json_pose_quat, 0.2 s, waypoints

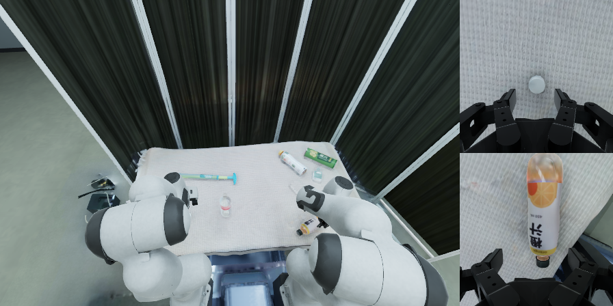R 292 -342 122, -2 8 -100, -87 -50 -2, 85. L 346 311 75, 0 0 -100, -98 -20 0, 52. Camera -109 43 1116, 64 3 -77, 2 -100 -2
{"right": {"position": [0.292, -0.342, 0.122], "rotation": [0.030, -0.866, 0.499, 0.028], "gripper": 0.085}, "left": {"position": [0.346, 0.311, 0.075], "rotation": [0.002, 0.776, -0.631, -0.002], "gripper": 0.052}}

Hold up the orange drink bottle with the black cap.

{"right": {"position": [0.288, -0.349, 0.122], "rotation": [0.016, -0.868, 0.496, 0.018]}, "left": {"position": [0.346, 0.310, 0.081], "rotation": [0.002, 0.775, -0.632, -0.001]}}
